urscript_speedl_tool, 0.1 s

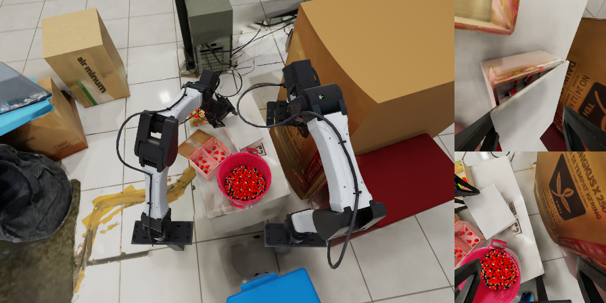R 170 610 438, 2 88 48, 100 0 -4, 98. L -6 824 592, 55 82 14, 72 -55 43, 63. Camera 914, -2 88 47, 100 2 0

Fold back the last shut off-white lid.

speedl(in_tool([0.000, 0.000, 0.000, 0.00, 0.00, 0.00]), a=5) # right
rq_move(0) # right
speedl(in_tool([-0.010, 0.142, -0.068, -0.23, 0.04, 0.02]), a=5) # left
rq_move(91) # left
